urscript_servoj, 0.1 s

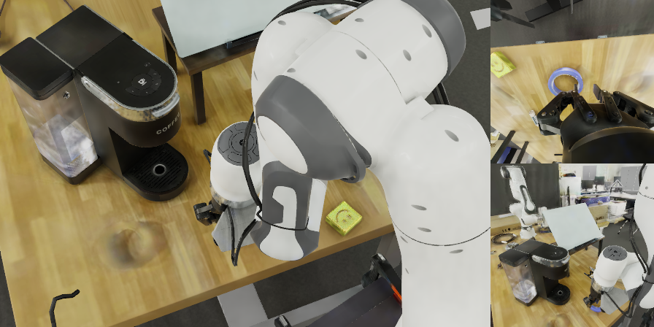R joints 31 22 -25 -155 -37 187 60, 415 75 63, 19 -4 -98, 27 96 2, 42. Camera -106 384 1176, 46 -30 -84, -55 -84 0
servoj([0.5341, 0.3812, -0.4367, -2.7023, -0.6497, 3.2660, 1.0524])
rq_move(132)

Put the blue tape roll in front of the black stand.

servoj([0.5671, 0.3914, -0.4743, -2.6929, -0.6591, 3.2726, 1.0386])
rq_move(134)
